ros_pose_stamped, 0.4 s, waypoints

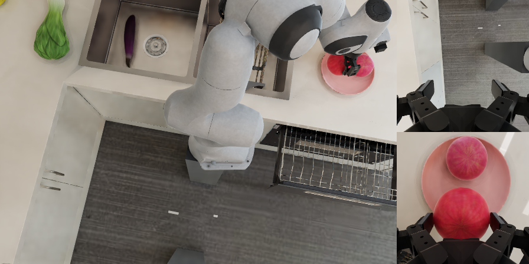R -389 -595 311, -8 -2 -100, -38 92 1, 82. L 334 242 534, 1 -1 -100, -100 2 -1, 85. Camera -6 -7 1498, 4 -21 -98, -98 -18 0
right_pose: {position: {x: -0.3886, y: -0.5954, z: 0.3112}, orientation: {x: 0.195, y: -0.980, z: 0.004, w: 0.043}}
right_gripper: {position: 0.0821}
left_pose: {position: {x: 0.3338, y: 0.2423, z: 0.5345}, orientation: {x: 0.701, y: -0.713, z: 0.007, w: 0.003}}
left_gripper: {position: 0.0849}

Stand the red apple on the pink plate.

right_pose: {position: {x: -0.4115, y: -0.5940, z: 0.3091}, orientation: {x: 0.181, y: -0.982, z: 0.010, w: 0.043}}
right_gripper: {position: 0.0420}
